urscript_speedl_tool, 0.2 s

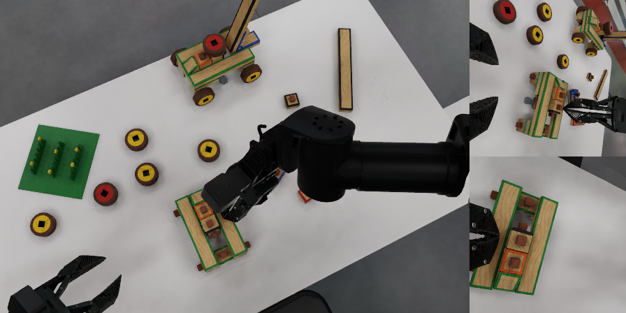R -16 924 178, -33 90 -28, -66 -1 75, 0. L -237 891 64, 57 57 59, 71 0 -70, 44. Camera 1004, 0 95 31, 100 0 0

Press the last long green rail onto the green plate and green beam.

speedl(in_tool([-0.001, 0.001, 0.004, -0.02, 0.01, -0.01]), a=5) # right
rq_move(255) # right
speedl(in_tool([0.000, 0.000, 0.000, 0.00, 0.00, 0.00]), a=5) # left
rq_move(132) # left
